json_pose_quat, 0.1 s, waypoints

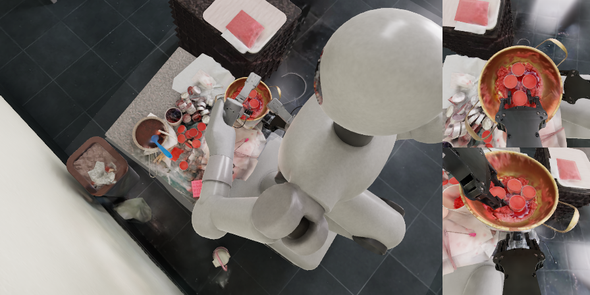R 189 -165 35, 67 -15 -73, -7 -99 14, 43. L 298 -128 80, 4 -51 -86, -100 -7 0, 44. Camera 110 317 1243, 14 -21 -97, -83 -56 1
{"right": {"position": [0.189, -0.165, 0.035], "rotation": [0.077, 0.929, -0.010, 0.362], "gripper": 0.043}, "left": {"position": [0.298, -0.128, 0.080], "rotation": [0.179, 0.705, -0.659, 0.194], "gripper": 0.044}}

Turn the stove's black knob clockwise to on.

{"right": {"position": [0.188, -0.165, 0.035], "rotation": [0.077, 0.929, -0.009, 0.362], "gripper": 0.042}, "left": {"position": [0.296, -0.125, 0.078], "rotation": [0.177, 0.706, -0.659, 0.190], "gripper": 0.045}}
